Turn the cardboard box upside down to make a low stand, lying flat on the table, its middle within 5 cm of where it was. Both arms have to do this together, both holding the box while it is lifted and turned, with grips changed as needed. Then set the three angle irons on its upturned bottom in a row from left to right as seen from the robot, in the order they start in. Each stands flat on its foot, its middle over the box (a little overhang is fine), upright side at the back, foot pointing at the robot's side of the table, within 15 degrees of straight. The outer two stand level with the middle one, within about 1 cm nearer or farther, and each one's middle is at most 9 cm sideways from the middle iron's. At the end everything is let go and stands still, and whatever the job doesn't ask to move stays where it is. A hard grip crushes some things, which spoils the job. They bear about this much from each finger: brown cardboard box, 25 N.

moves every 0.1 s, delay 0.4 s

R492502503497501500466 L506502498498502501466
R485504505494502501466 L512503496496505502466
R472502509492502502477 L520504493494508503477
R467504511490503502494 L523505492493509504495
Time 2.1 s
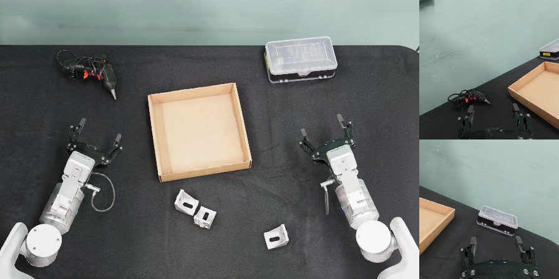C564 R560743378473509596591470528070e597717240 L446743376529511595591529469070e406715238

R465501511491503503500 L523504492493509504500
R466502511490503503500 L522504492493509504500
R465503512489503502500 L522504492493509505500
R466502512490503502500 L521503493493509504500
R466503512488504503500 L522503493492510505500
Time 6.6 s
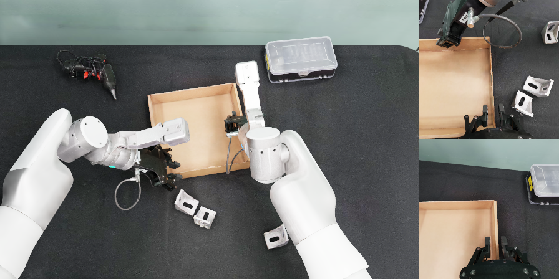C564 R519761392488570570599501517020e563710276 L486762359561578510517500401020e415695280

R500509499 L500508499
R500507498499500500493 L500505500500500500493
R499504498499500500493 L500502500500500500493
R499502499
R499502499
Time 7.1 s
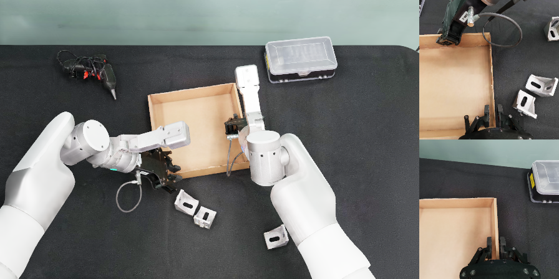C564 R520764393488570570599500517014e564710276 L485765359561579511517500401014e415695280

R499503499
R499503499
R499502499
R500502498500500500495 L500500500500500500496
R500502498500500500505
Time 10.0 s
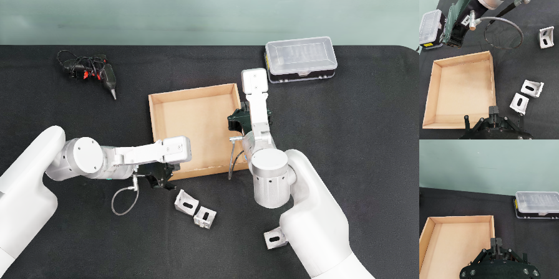C564 R521739387489552584599498514002e571716266 L486747356560575528514524404000e402694271

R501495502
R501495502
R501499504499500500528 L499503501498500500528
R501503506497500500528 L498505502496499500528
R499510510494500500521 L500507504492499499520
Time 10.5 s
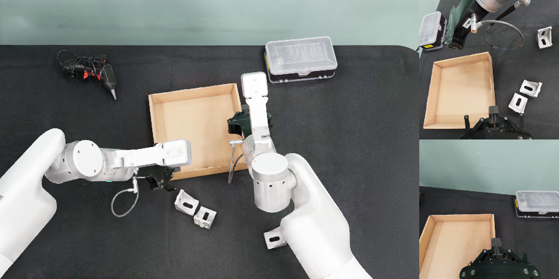C564 R521740386488553584599498515000e571717265 L486746355560575528514525404000e402694271

R499515513491500500505 L500511504489499499500
R499517515490500499500 L500512507488499499500
R499516516491500499500 L500512507488499499500
R498518512493500500500 L501516506492499499500
R499519508495500500500 L502519504495500499500
R499512505 L502514500496500499500
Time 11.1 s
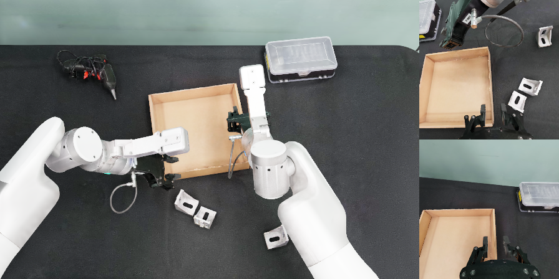C564 R521747389489562577599499515028e569714270 L485751357560578519515512402028e405693275

R500509504500500500494 L502511500498500500494
R499510503501500500494 L501512500500500500494
R500511502500500500493 L501513499500500500493
R499508501e503497503 L501512498
R500506502e504496503 L502510499
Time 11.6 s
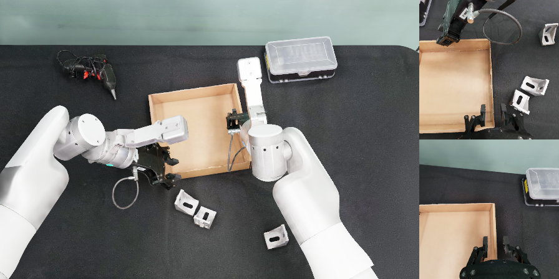C564 R520757392489570570599500516028e565710276 L485758359561579511517500401027e412693280

R503502503 L502507499e501497503
R502502503501501500494 L501507499500501500494e500497503
R501503503501501500494 L498507500500501501494
R500505501501500500495 L500507500
R499503501 L502505499
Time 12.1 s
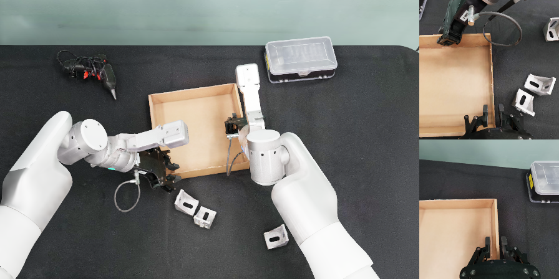C564 R520762392488570570599501516020e565709276 L485763359561579511517500401020e414694280

R500502501500500500492 L501503499500500500495
R501499502500500500495 L501502499500500500495
R500497502 L501501499500500500495
R500497502
R500497502
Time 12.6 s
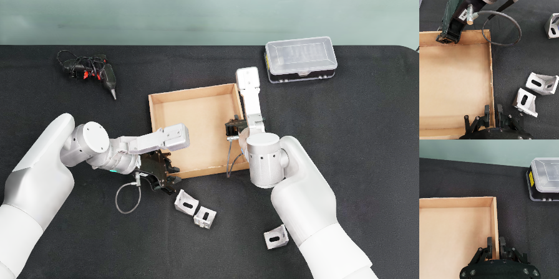C564 R520765393489570571599500516012e565709276 L485766359560579510517500401013e415694281

R500498502
hold
hold
R500499500500500500495 L500500500500500500496
R500499500500500500495
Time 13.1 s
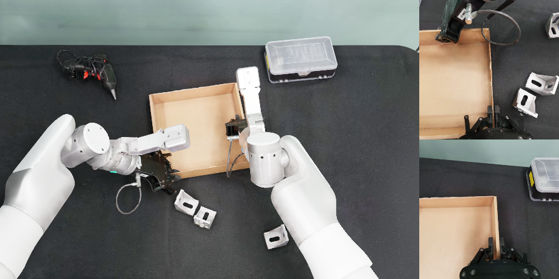C564 R520764393488570571599500516010e565709277 L485766359561579511517500401004e415694280

R500500500500500500495
R500500500500500500504
hold
L500500500500500500504
hold
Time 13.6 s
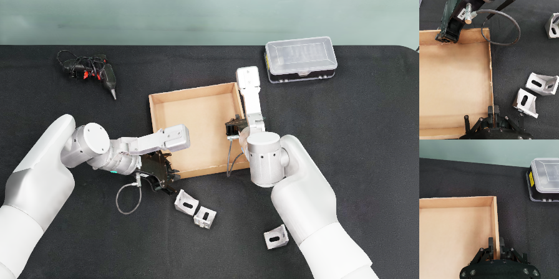C564 R520764393488570571599500516010e565709277 L485766359561579511517501401003e415694280

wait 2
R500495500 L500496500
R500491500 L500491500
R500478499502501500500 L500480499502500500500
R501467498504501500500 L500470499504501500500
R502457494509501502500 L501465497509501500500
R504452490513501502500 L502464494513501500500
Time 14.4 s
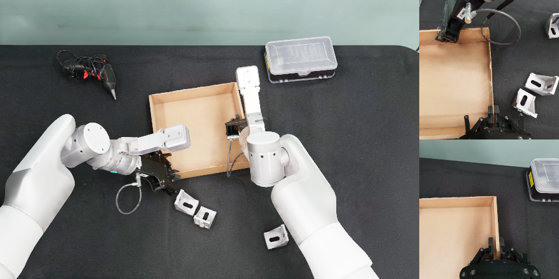C564 R520763393489570570599500516010e565709276 L485766359560579511517500401003e414694280

R504459486515501502500 L501472491514502501500
R504466485515501502500 L501478492515502501500
R503483489509501501500 L501489494509501501500
R502487489509501501500 L500494495510501501500
R504482487514502501500 L501493495515502501500
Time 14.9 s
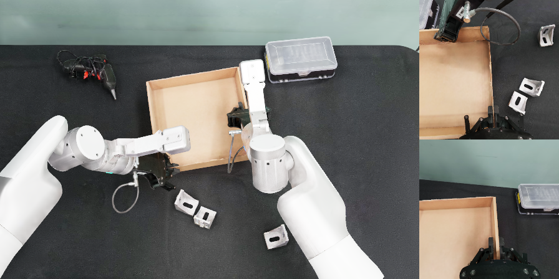C564 R521743390489559580599499514009e570713271 L485751357560577521515515402003e405692275

R504482483515501501500 L501494492516502501500
R504483483515501501500 L502494492515502501500
R505483483515502501500 L502493494515502501500
R505484483515502501500 L502493495515502502500
R504485483515501501500 L502493495516502502500
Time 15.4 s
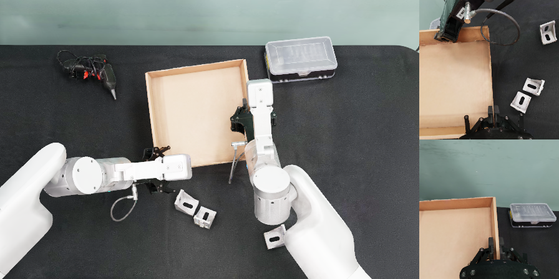C564 R522731384491537592599497511009e577718261 L486746354559571538513538409002e397693267

R504484483515501501500 L502493495516503501500
R504485482515501501500 L502493496515503501500
R504485483515502501500 L502492497515502501500
R503485483515502501500 L502491498515502501500
R503486484514501501500 L502490498515502502500
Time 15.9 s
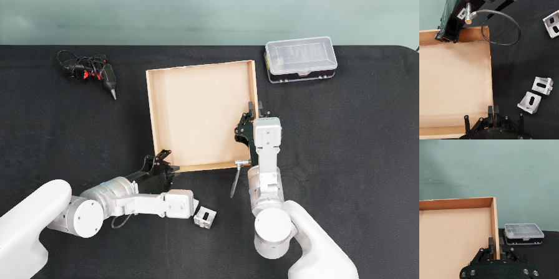C564 R524720376493507599600496507009e582720252 L486741353559558556509564424002e392693259

R503486484514501501500 L502489499515502502500
R503486484515501501500 L502489500516502501500
R503487484515501501500 L502488500516502501500
R503488485514501501500 L502488500515502501500
R502487485514502501500 L502486501515502502500
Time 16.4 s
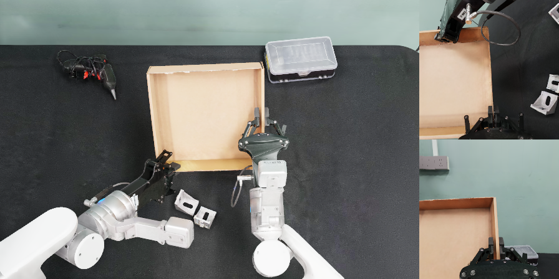C564 R526709367497478597600497503009e584721246 L487736352560541568505584446002e389693254

R502487485515502501500 L502485502515502502500
R502487486515501501500 L502484503516502501500
R502486486515501501500 L503483503516502501500
R502487487514502501500 L504482503515502501500
R502487488514502501500 L503481503515502501500
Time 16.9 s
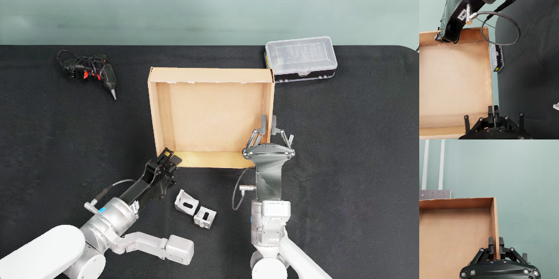C564 R528699359500450586600498499009e583722245 L488729353562521576501596472002e389694252

R501491492510501501500 L503485502511502500500
R501495496506500501500e488505496 L503490501507501500500
R500498498e491504494 L504493500503501500500
L503497500
L503497500
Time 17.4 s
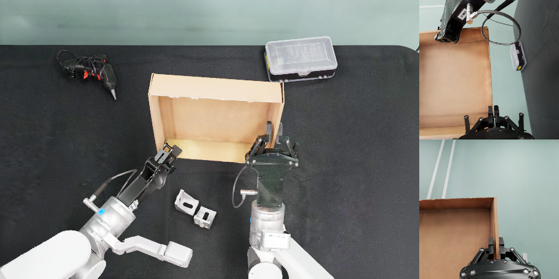C564 R529691351503428570600501496009e579723247 L488720355564501577499600500002e389695252

L502497499
L502497499
L502497499
L502497499
L502497499
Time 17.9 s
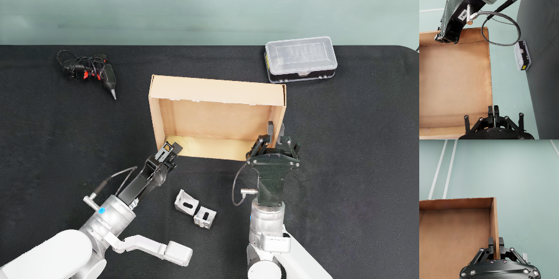C564 R530690350504425567600502496009e577724246 L489719355564499577498600503002e390695253

L502497499501500499514
L502498500501500499514
L501500500500500500511
L498502501
L497502502
L497501502
L498501501
L498501498497500500540
L498501495494500500540
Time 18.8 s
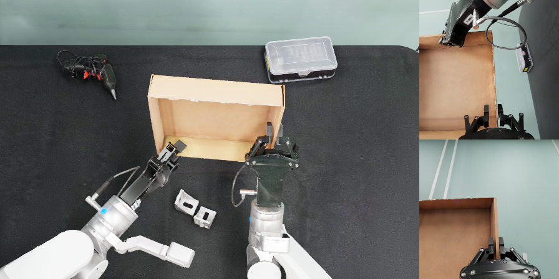C564 R529691350503426567600501496009e577724246 L490718354565497576500600504016e390695253

L497500487488501499540
L495501481483502499522
L489498477482502499510
L484496476482502499500
L479491482482502500500
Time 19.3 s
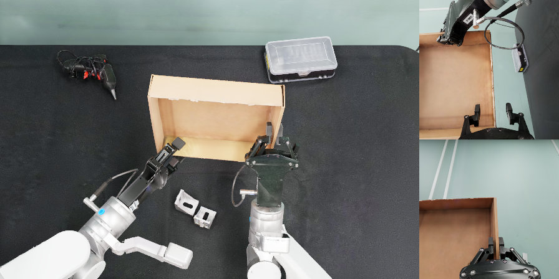C564 R529691350503426567600501496009e577724246 L489719353565504576499600496054e388693251

L475487489482501500500
L475480498483501499500
L477478504483502499500
L480474510483501500500
L482472513483501500500
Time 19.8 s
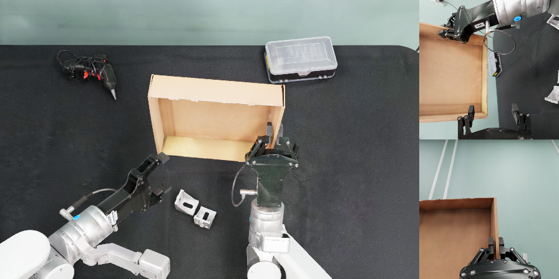C564 R529691350503426567600501496009e577724246 L482719342567529568500592460069e379682245

L488469515484501499500
L492469517484501498500
L497468517483501498500
L499468517483501498500
L504467517483502498500
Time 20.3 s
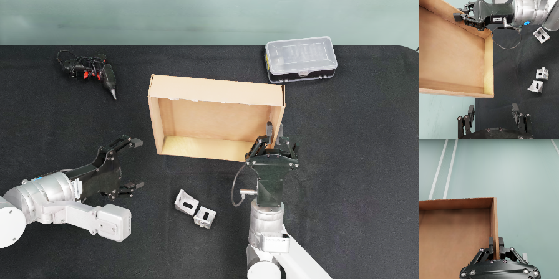C564 R529691350503426567600501496009e577724246 L471709344569552551498572430069e377674247

L507468517483502498500
L513470514483502498500
L515473512482501499500
L518476510482501499500e523464536
L520480508482502498500e519443528
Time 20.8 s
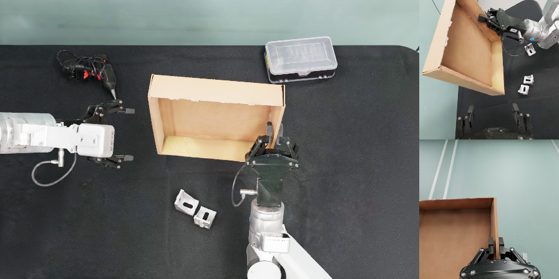C564 R529691350503426567600501496009e577724246 L470696351571565528496543410069e385672264

L512488507486501501500
L506493506492500502500
L508495502494501500500
L505498501495501501500
L505499501
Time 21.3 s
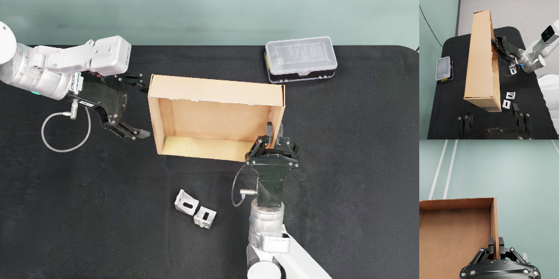C564 R529691350503426567600501496009e577724246 L478685354573568503494510401069e396658282

L506499500
L508499500
L507499499500500500495
L505499499500500500495e502489500
L503499499500500500490e502489499
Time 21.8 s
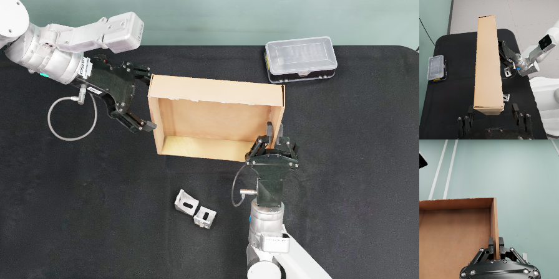C564 R529691350503426567600501496009e577724246 L481683355572569496493502400069e401646285

L500501500500500501490
L502500499500501500490
L501501500500501500490
L501501500500500500490
L501501500500500500490
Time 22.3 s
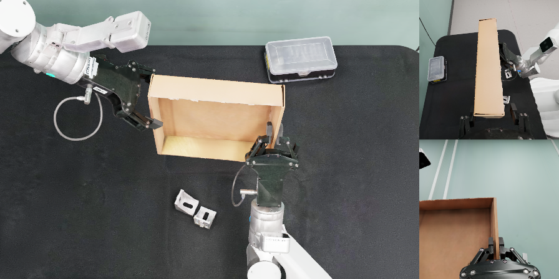C564 R529691350504426567600501496009e577724246 L483682355572569497494501400060e402643285

L500500499499500500490
L500500499499500500490
L500500499500500500490
L500500499500500500495
L501500500500500500495
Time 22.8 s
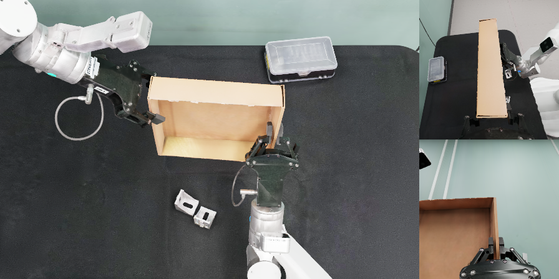C564 R529690350504426567600501496009e577724246 L483682355572569496494502400044e402643286

L501500500500500500495
L500500500500500500505
hold
hold
R500500501500500499514
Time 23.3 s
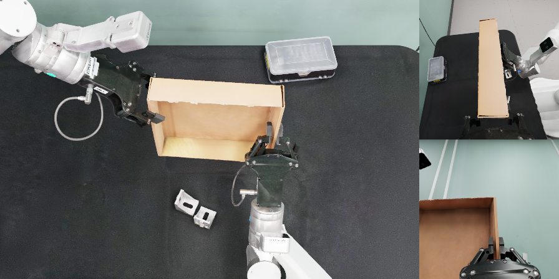C564 R529690350504426567600501496009e577724246 L483682355572569496494501400042e402643285

R500500501500500499507
hold
hold
hold
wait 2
R500500498498498498540
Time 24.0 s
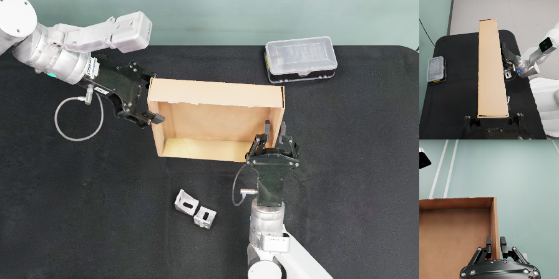C564 R529690350503426567600501496017e577724246 L483682355572569496494501400042e402643286

R500500497496497497540
R499501493492493493540
R497501491489490490523
R500500487489489489511
R499499486490488489500
R501498486489488489500
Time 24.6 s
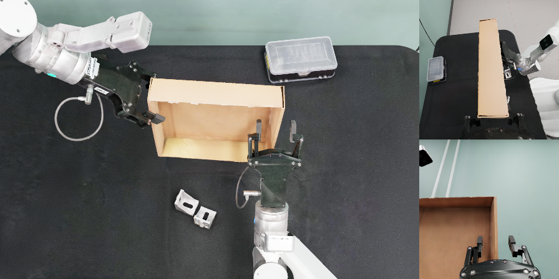C564 R529691350498429571600497500053e582722244 L483682355572569496494501400042e402643286

R502497487489489489500
R503494488490489488500
R505493490489489488500
R507491494489489488500
R507491496490489488500
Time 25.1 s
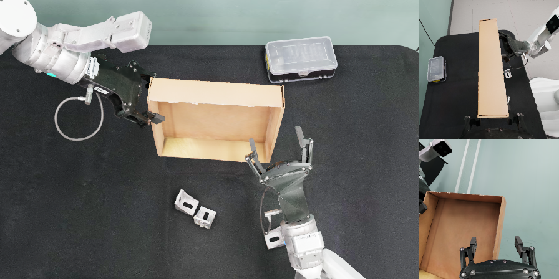C564 R529691345471449581595481523070e604711237 L483682355572569496494501400042e402643286

R507489500491489488500
R507490502490489489500
R507489504490489489500
R506490505491489488500
R506489508491490488500
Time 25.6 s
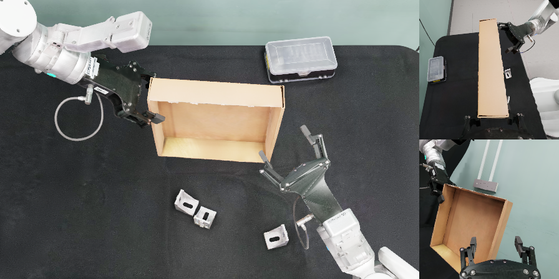C564 R532689342446476580583471547070e623689234 L483682355572569496494501400042e402643286

R507490510490490488500
R505489510491490489500
R504488512491490490500
R500489512491490490500
R497488513491490490500
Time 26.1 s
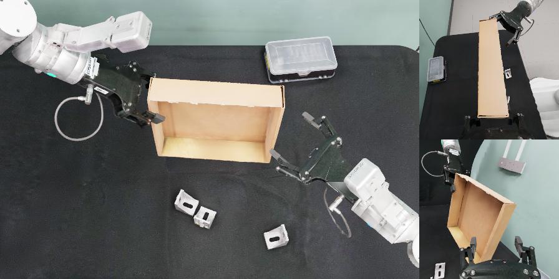C564 R534686344427506569564469570070e628673236 L483682355572569496494501400042e402643286

R493490511490489491500
R491491510490490491500
R489493508490490490500
R487493506491489490500
R491494505495494495500
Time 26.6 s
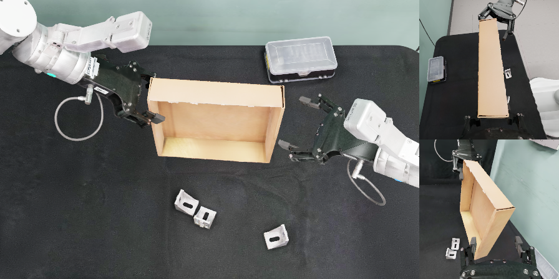C564 R535684349420535548542475587070e625676248 L483682355572569496494501400042e402643286

R492496504495494495500
R493502501491491491500
R492498502494493493500
R493497502494494494500
R494500501491492492500e484470522
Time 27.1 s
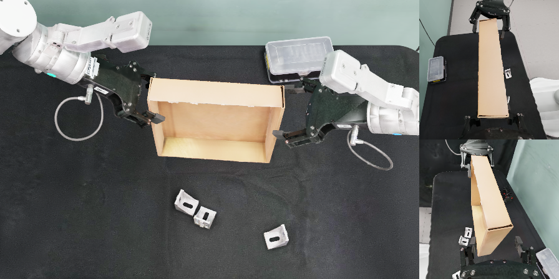C564 R531683351420553528524486596070e616674266 L483682355572569496494501400042e402643286

R493498502494494494500e489471516
R496498503498498496500
R497500500500499498495
R497501500500499499495
R499501500500500499490e502490499
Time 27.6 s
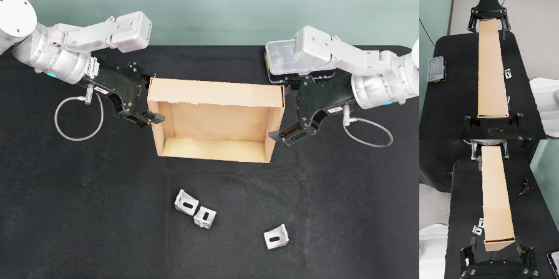C564 R528683351425566508509499600070e609665278 L483682355572569496494501400042e402643286

R499502500500500499490e502490499
R502501501500500499490
R500501500500500500490
R499501500500500500490
R499501500500500500490
